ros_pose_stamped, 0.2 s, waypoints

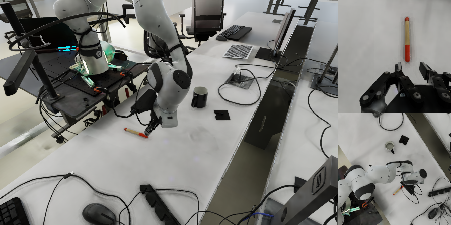R 528 -185 62, -41 -5 -91, -12 99 0, 44. Camera 910 -634 686, -39 64 -66, 85 52 0
pose: {position: {x: 0.5282, y: -0.1851, z: 0.0624}, orientation: {x: 0.057, y: -0.975, z: 0.014, w: 0.213}}
gripper: {position: 0.0439}

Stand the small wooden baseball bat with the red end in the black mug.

pose: {position: {x: 0.5259, y: -0.1849, z: 0.0609}, orientation: {x: 0.058, y: -0.975, z: 0.013, w: 0.214}}
gripper: {position: 0.0437}
